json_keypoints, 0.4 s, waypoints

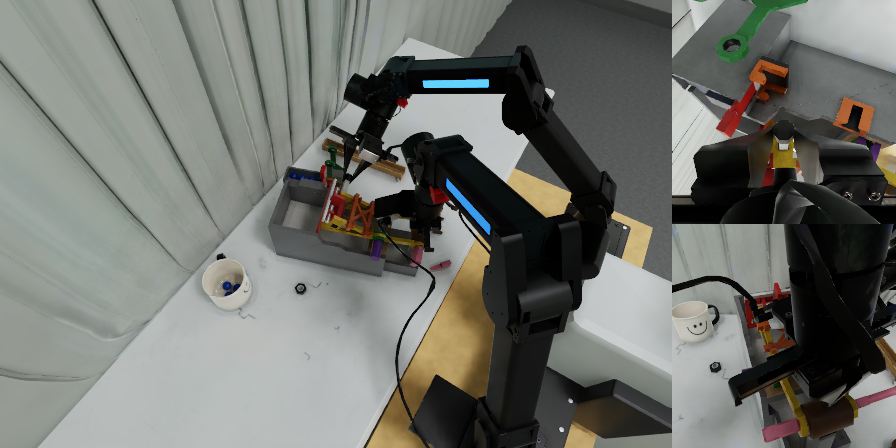R 494 -61 152, 2 76 -65, -86 -33 -40, 20. L 289 -28 156, 0 -11 -99, -50 86 -10, 0. Camera 192 420 874, 30 -42 -86, -83 -56 -1
{"right": {"points": [492.3, -151.3, 230.1, 511.2, -54.1, 159.5, 477.4, -67.1, 143.6]}, "left": {"points": [289.3, -14.2, 275.5, 284.2, -19.1, 155.3, 294.3, -36.3, 157.3]}}

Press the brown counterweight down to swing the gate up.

{"right": {"points": [487.8, -139.4, 230.1, 498.3, -46.0, 154.8, 481.2, -52.6, 146.9]}, "left": {"points": [289.3, -15.0, 270.8, 283.4, -19.5, 150.6, 293.4, -36.7, 152.4]}}
